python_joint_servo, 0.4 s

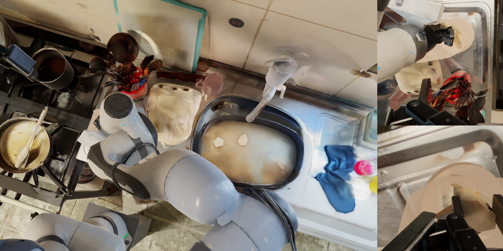R joints 29 23 29 -117 2 145 68, 312 307 281, -11 23 -97, 26 95 20, 33. L joints 0 -18 28 -95 -2 68 26, 332 435 694, -10 -23 -97, 0 97 -23, 88. Camera 186 -1 1368, 22 7 -97, 30 -95 0
right.servo_j([0.506, 0.404, 0.509, -2.047, 0.030, 2.537, 1.195])
right.gripper.move(0.033)
left.servo_j([0.007, -0.319, 0.490, -1.653, -0.029, 1.186, 0.461])
left.gripper.move(0.088)

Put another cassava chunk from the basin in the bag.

right.servo_j([0.531, 0.459, 0.493, -2.009, 0.010, 2.547, 1.211])
right.gripper.move(0.047)
